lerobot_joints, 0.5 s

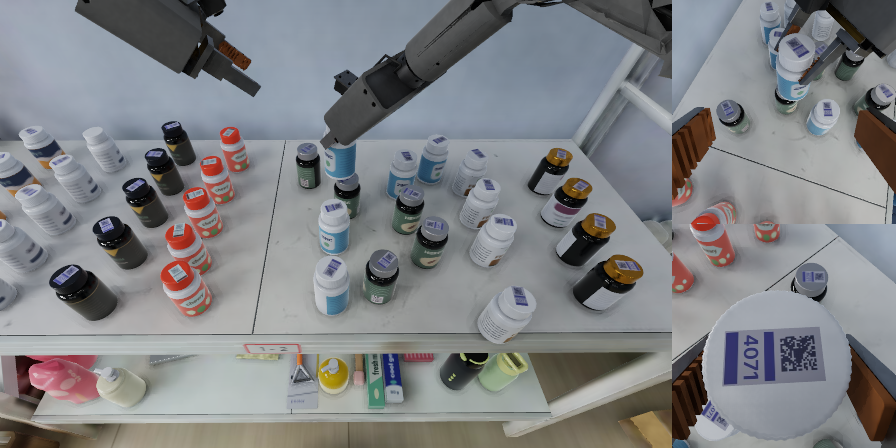R joints 36 94 -36 108 65 -9, 602 -4 185, 41 49 -77, 77 -64 0, 50. L joints -51 77 -44 -134 80 32, 578 115 285, 23 -68 -70, -95 -32 0, 66. Base. Head 0 49. Camera 185 1 453, 66 0 -75, 0 -100 0
{"right_j1.pos": 36.3, "right_j2.pos": 94.4, "right_j3.pos": -36.0, "right_j4.pos": 108.2, "right_j5.pos": 65.0, "right_j6.pos": -8.6, "right_grip.pos": 74, "left_j1.pos": -50.6, "left_j2.pos": 76.8, "left_j3.pos": -43.7, "left_j4.pos": -133.8, "left_j5.pos": 80.0, "left_j6.pos": 31.9, "left_grip.pos": 97, "forward.pos": 0.0, "left.pos": 0.0, "turn_left.pos": 0.0, "pan.pos": 0.0, "tilt.pos": 48.9}

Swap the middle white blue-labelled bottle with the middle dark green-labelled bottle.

{"right_j1.pos": 35.7, "right_j2.pos": 98.5, "right_j3.pos": -34.4, "right_j4.pos": 106.8, "right_j5.pos": 63.9, "right_j6.pos": -6.1, "right_grip.pos": 54, "left_j1.pos": -50.6, "left_j2.pos": 76.8, "left_j3.pos": -43.7, "left_j4.pos": -133.8, "left_j5.pos": 80.0, "left_j6.pos": 31.9, "left_grip.pos": 97, "forward.pos": 0.0, "left.pos": 0.0, "turn_left.pos": 0.0, "pan.pos": 0.0, "tilt.pos": 48.7}
